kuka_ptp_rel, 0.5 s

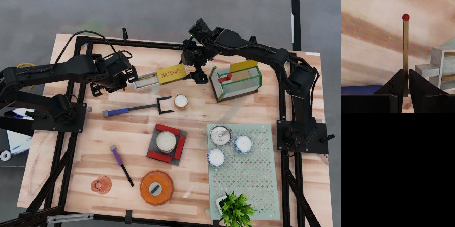R joints -34 124 96 -37 -30 -48, 213 5 104, -21 57 -79, -94 -35 -1, 58. L joints 28 70 45 -46 -2 -83, 123 236 112, 18 -24 -95, 35 -89 29, 5. Camera -200 25 1005, 25 2 -97, 9 -100 1

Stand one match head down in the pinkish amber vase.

R: GRIP(46.0)
L: PTP_REL {A1 -0.16, A2 0.84, A3 -2.04, A4 2.89, A5 -0.04, A6 -0.14}
L: GRIP(0.0)
